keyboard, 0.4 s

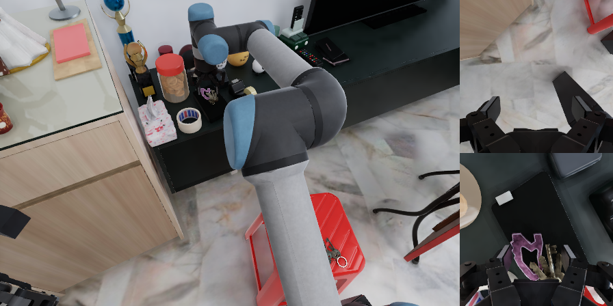R -83 634 756, 1 100 0, 100 -1 4, 58. L -294 406 42, -2 100 -1, 97 1 -25, 85. Camera 859, 0 81 59, 100 0 0

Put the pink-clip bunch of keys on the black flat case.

R> f1 w1 x40
